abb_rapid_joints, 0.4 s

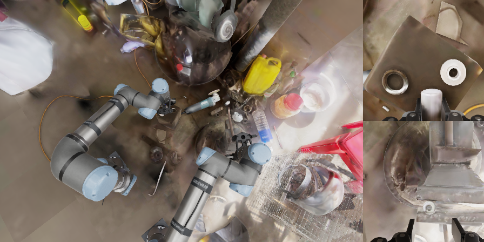R joints -67 -106 -77 -87 90 -35, 609 -143 384, 0 0 -100, 85 -53 0, 50. L joints -66 -97 -110 -63 90 145, 513 339 242, 1 0 -100, -85 53 0, 26. Camera 366 -6 1352, 14 18 -97, 79 -62 0
T_ROB_R: MoveAbsJ [-66.7,-105.6,-77.1,-87.2,90.0,-34.9], vmax, fine, tool0;
T_ROB_R: g_MoveTo 50.2;
T_ROB_L: MoveAbsJ [-66.4,-96.8,-109.8,-63.1,90.0,145.3], vmax, fine, tool0;
T_ROB_L: g_MoveTo 25.9;

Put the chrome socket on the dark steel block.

T_ROB_R: MoveAbsJ [-66.7,-105.7,-77.5,-86.8,90.0,-34.8], vmax, fine, tool0;
T_ROB_R: g_MoveTo 49.9;
T_ROB_L: MoveAbsJ [-66.5,-96.8,-109.9,-62.9,90.0,145.2], vmax, fine, tool0;
T_ROB_L: g_MoveTo 4.3;
